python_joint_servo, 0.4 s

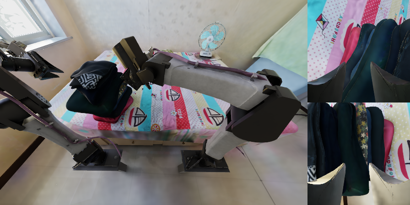R joints 62 98 98 -35 34 75, 288 118 315, 82 34 -47, -12 -69 -71, 39. L joints 52 104 112 -56 45 0, 357 538 315, 85 -6 -52, 26 -81 52, 40. Camera -86 -9 567, 67 1 -75, 1 -100 0
right.servo_j([1.081, 1.705, 1.710, -0.612, 0.598, 1.304])
right.gripper.move(0.039)
left.servo_j([0.902, 1.815, 1.961, -0.972, 0.784, -0.005])
left.gripper.move(0.040)

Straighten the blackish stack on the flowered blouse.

right.servo_j([1.081, 1.705, 1.699, -0.600, 0.586, 1.288])
right.gripper.move(0.040)
left.servo_j([0.904, 1.817, 1.974, -0.971, 0.773, 0.008])
